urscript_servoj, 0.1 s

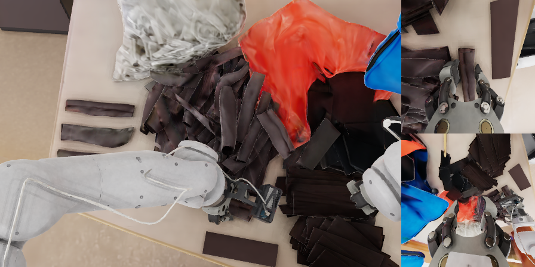R joints 76 -74 -79 -114 -134 2 -47, 381 -269 253, 10 -14 -99, -59 79 -17, 48. L joints -6 -83 37 -80 19 -26 -24, 354 -45 14, -10 -36 -93, -97 25 0, 33. Camera 233 10 1123, 24 2 -97, 9 -100 0
servoj([1.3186, -1.2830, -1.3789, -1.9882, -2.3399, 0.0293, -0.8148]) # right
rq_move(154) # right
servoj([-0.1097, -1.4403, 0.6470, -1.3892, 0.3281, -0.4483, -0.4119]) # left
rq_move(185) # left

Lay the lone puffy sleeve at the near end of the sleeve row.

rq_move(153) # right
servoj([-0.1386, -1.4171, 0.6398, -1.4286, 0.3149, -0.4489, -0.4262]) # left
rq_move(255) # left
